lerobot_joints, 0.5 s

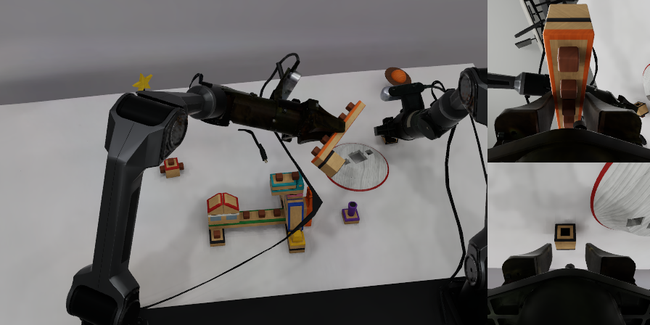R joints -6 128 -61 -32 -13 25, 485 -307 57, 64 6 -76, -8 100 1, 44. L joints -32 125 -82 -90 58 52, 322 -108 239, -10 -95 -30, 37 24 -90, 31. Camera -489 151 1047, 68 -7 -73, -11 -99 0
{"right_j1.pos": -6.2, "right_j2.pos": 127.7, "right_j3.pos": -61.1, "right_j4.pos": -32.3, "right_j5.pos": -12.6, "right_j6.pos": 24.9, "right_grip.pos": 44, "left_j1.pos": -32.1, "left_j2.pos": 125.0, "left_j3.pos": -82.3, "left_j4.pos": -89.8, "left_j5.pos": 57.9, "left_j6.pos": 52.3, "left_grip.pos": 31}

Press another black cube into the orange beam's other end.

{"right_j1.pos": -6.6, "right_j2.pos": 128.4, "right_j3.pos": -61.9, "right_j4.pos": -32.1, "right_j5.pos": -12.1, "right_j6.pos": 24.4, "right_grip.pos": 44, "left_j1.pos": -32.1, "left_j2.pos": 125.0, "left_j3.pos": -82.3, "left_j4.pos": -89.8, "left_j5.pos": 57.9, "left_j6.pos": 52.3, "left_grip.pos": 0}
